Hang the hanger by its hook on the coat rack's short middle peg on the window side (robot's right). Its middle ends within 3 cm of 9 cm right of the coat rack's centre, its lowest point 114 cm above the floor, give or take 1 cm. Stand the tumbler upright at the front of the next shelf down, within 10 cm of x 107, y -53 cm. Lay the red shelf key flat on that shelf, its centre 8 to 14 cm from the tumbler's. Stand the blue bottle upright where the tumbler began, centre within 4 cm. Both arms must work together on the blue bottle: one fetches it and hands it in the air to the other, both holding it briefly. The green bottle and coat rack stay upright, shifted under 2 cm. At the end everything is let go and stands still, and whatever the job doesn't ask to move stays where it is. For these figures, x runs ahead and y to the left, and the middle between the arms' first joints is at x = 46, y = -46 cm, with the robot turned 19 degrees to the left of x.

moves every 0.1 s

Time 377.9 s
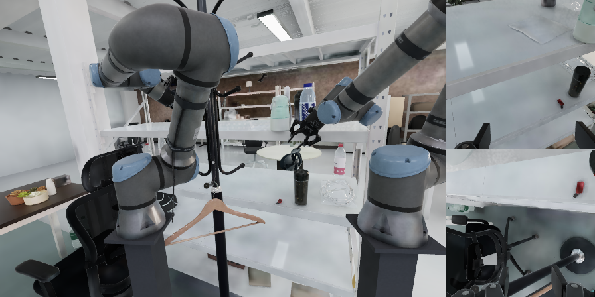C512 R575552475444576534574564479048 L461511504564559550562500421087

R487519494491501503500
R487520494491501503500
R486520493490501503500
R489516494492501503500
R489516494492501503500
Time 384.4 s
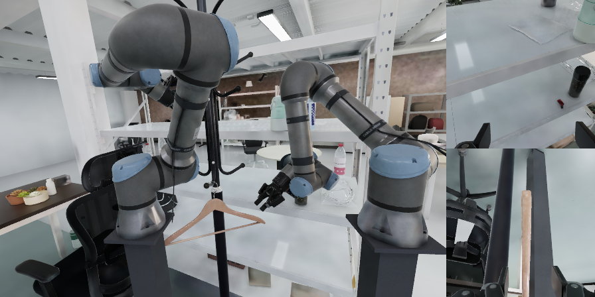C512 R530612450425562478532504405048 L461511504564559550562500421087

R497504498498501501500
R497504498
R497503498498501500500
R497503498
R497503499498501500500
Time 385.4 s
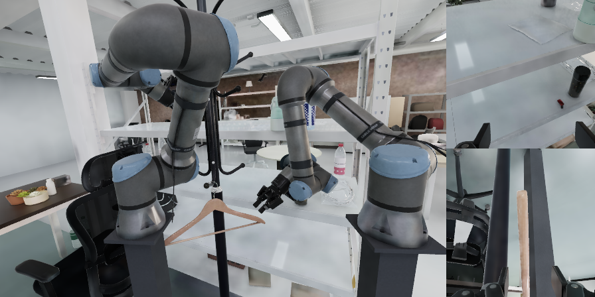C512 R528613449424561477530501405048 L461511504564559550562500421087

R498502499
R499502499
hold
hold
hold
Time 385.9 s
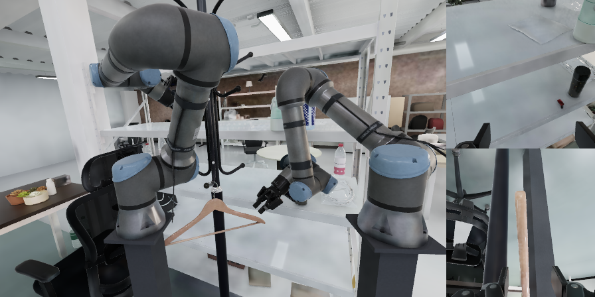C512 R528614448424560477530500404048 L461511504564559550562500421087

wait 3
R495503500499499500500
R491506500
R487509500499498500500
R486511499
R486512499500497500500
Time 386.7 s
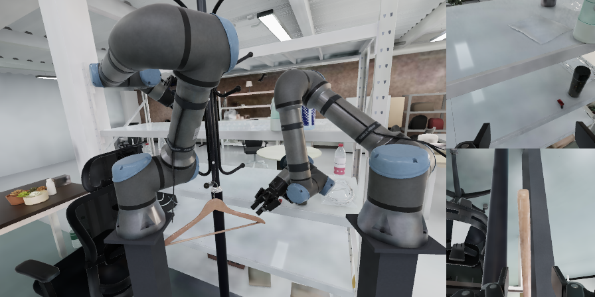C512 R526615448424560475531500405048 L461511504564559550562500421087

R486511499
R488509500
R489508499
R491508499
R491507498
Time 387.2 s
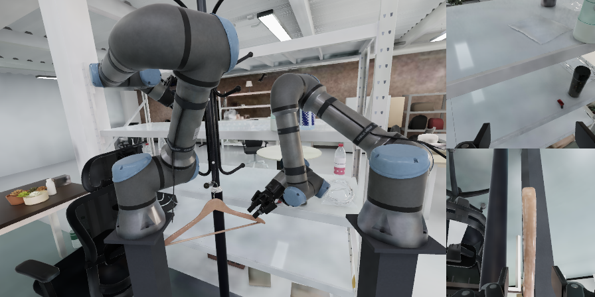C512 R522619448424560474533500405048 L461511504564559550562500421087

R492507498
R493506498
R493506498
R494505498
R495505498
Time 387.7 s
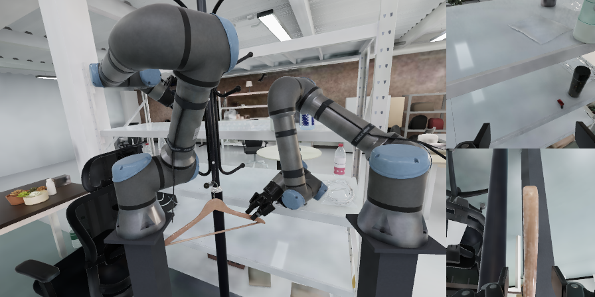C512 R519620447425560474533500406048 L461511504564559550562500421087

R495504499
R496504499
R496503499
R496503499
R497503499
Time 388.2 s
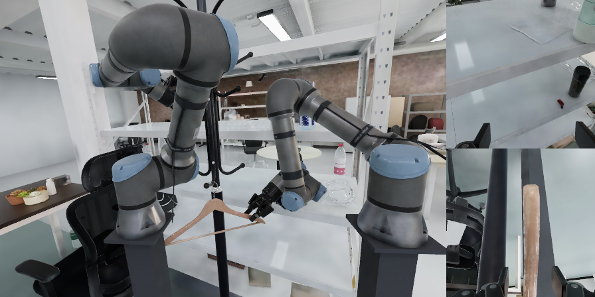C512 R518622447425560474533500406048 L461511504564559550562500421087

R497503499
R497503499
R497503499500499500500
R497503499
R497503499
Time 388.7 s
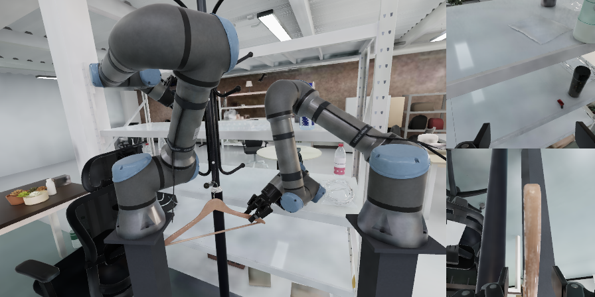C512 R517622447425560474533500406048 L461511504564559550562500421087

R497503499
R497503499
R497502499
R498502499
hold
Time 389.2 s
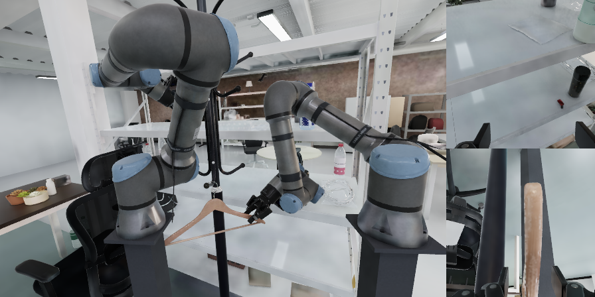C512 R516623446425560473534500406048 L461511504564559550562500421087

hold
hold
hold
R500500501500500500460
R500500501500500500460
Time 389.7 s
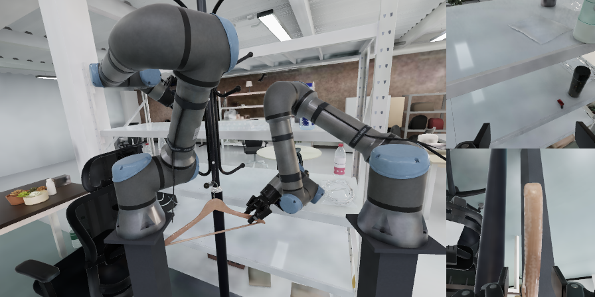C512 R516623446425560473534500406048 L461511504564559550562500421087

R500500501500500500460
hold
R500500500500500500466
R500499500500500500481
R500499500500500500487
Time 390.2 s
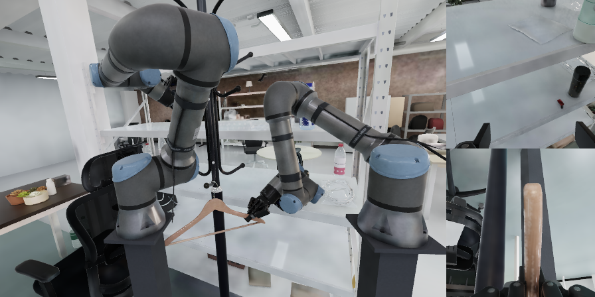C512 R516623446425560473534500406013 L461511504564559550562500421087

R500499500500500500487
R500499500500500500487
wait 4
R506486502
R512473505
R526464509
R537460513
R533469511
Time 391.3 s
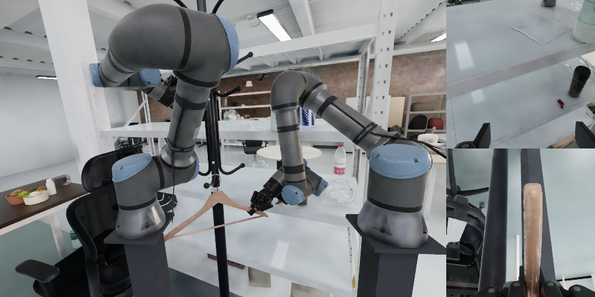C512 R521616448425560473534500406013 L461511504564559550562500421087

R525479508
R515488505
R507494502
R503497501
hold
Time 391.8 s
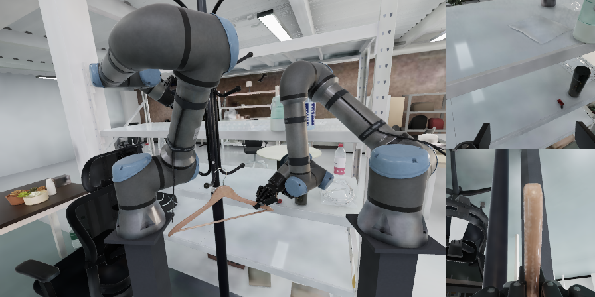C512 R526611450425560473534500406013 L461511504564559550562500421087

hold
hold
hold
hold
hold
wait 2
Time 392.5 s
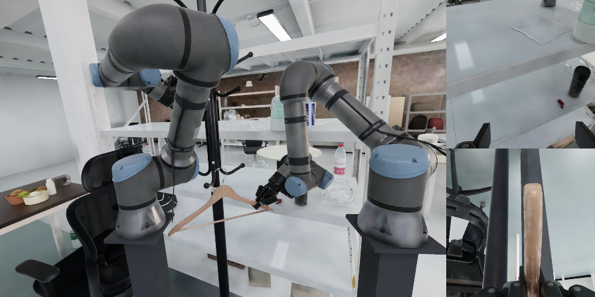C512 R526611450425560473534500406013 L461511504564559550562500421087

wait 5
R506497499500499500490
R512495499500497500490
R517492498500496500490
R520490498500495500490
R521489498500494500490
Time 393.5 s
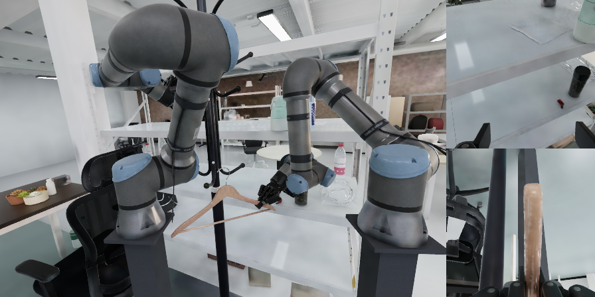C512 R529610449426560471536500407013 L461511504564559550562500421087

R522488497500494500490
R521488497500494500490
R527480493501490500490
R532471489501486500490
R531461484501482500490
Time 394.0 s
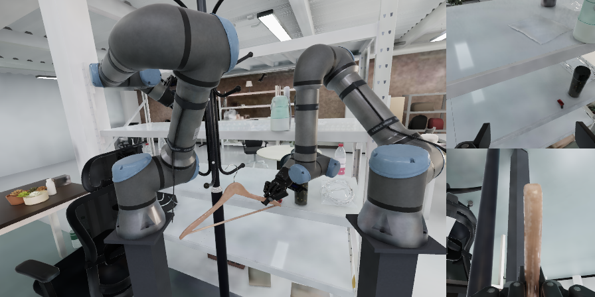C512 R537606448429561464545500411013 L461511504564559550562500421087

R528453480500479501490
R521447477500476501490
R514442476500475501490
R507438477500473500490
R501435478500472500490
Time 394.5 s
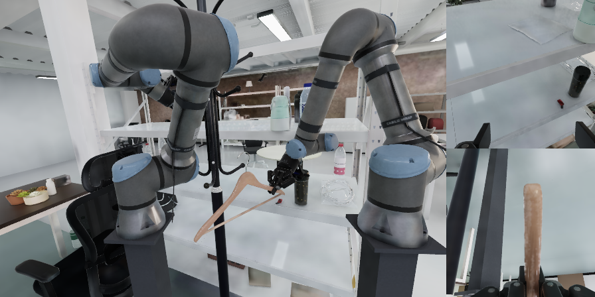C512 R542592442438561450563500422013 L461511504564559550562500421087

R496433480500471499490
R492431483500471499490
R489431488501471499490
R487430492501471499490
R486431500501472499490
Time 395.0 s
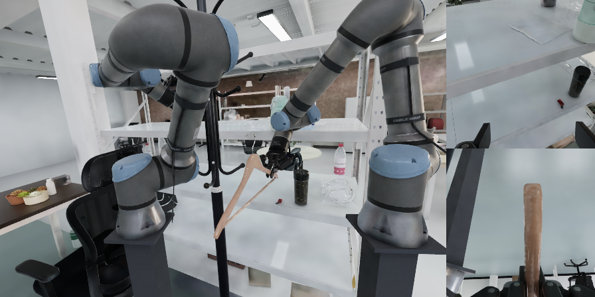C512 R540573438457562434583499445013 L461511504564559550562500421087

R486432506501472499490
R486435516501474500490
R487437524500475500490
R488441533498478501490
R489444541497480502490
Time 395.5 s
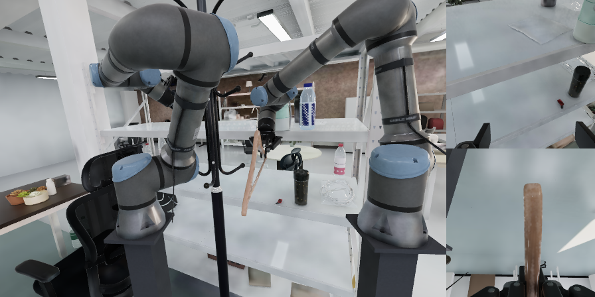C512 R536553442477562425595499470013 L461511504564559550562500421087

R489449548495484503490
R489453554494487504490
R490464548494491503490
R492473540495495503490
R493481532496497502490
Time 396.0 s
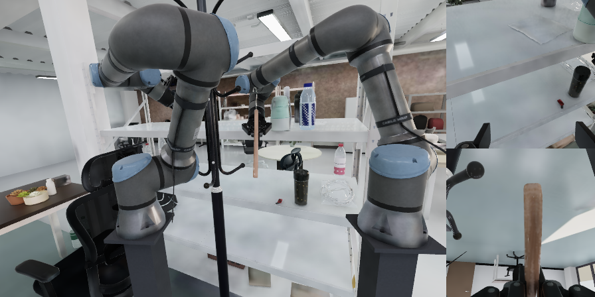C512 R532539457486557419599501484013 L461511504564559550562500421087

R494486527496499502490
R494488525497499502490
R494490522497500502490
R492491521
R491493520498502501490
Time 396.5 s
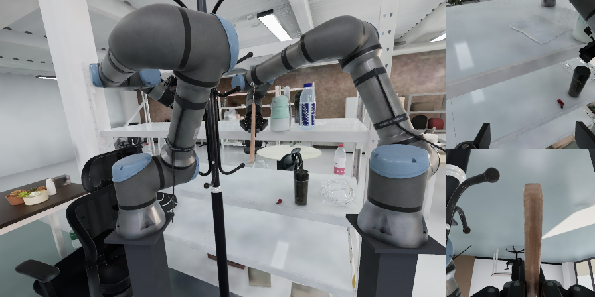C512 R531536464486555417599503485013 L461511504564559550562500421087

R489493520498503500490
R489494520498504500490
R489495520498504500490
R490496517498503500490
R490497515499504500490
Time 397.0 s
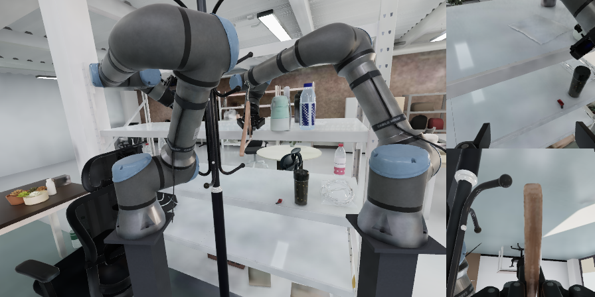C512 R527534470483553417598503482013 L461511504564559550562500421087

R490497513500505499490
R490498512501505499490
R491498512501505498490
R491499511501505499490
R492499510501505499490
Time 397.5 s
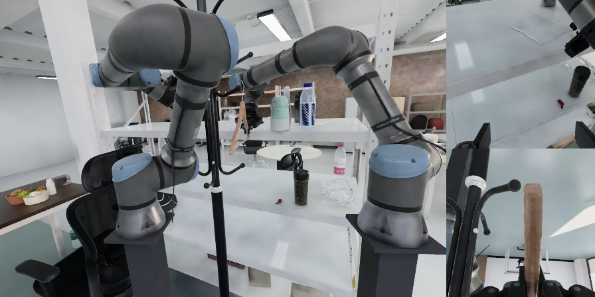C512 R524533473480553418597502478013 L461511504564559550562500421087

R492499509501505499490
R493500508501504499490
R493500507501504499490
R495500506
R496500505501503499490
